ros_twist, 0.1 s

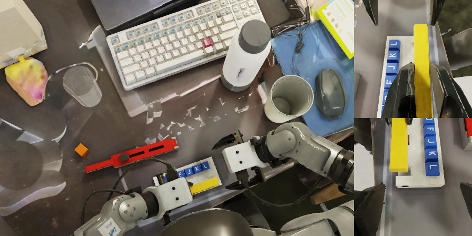R 161 -94 49, -2 72 -70, 100 2 -1, 79. L 135 -11 61, 3 -79 -62, -100 -3 0, 18. Camera 108 26 984, 19 -6 -98, -30 -95 0

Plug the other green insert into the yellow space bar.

right_twist: {linear: {x: 0.000, y: 0.000, z: 0.000}, angular: {x: 0.00, y: 0.00, z: 0.00}}
right_gripper: {position: 0.079}
left_twist: {linear: {x: 0.025, y: -0.003, z: -0.023}, angular: {x: -0.01, y: 0.07, z: -0.05}}
left_gripper: {position: 0.003}
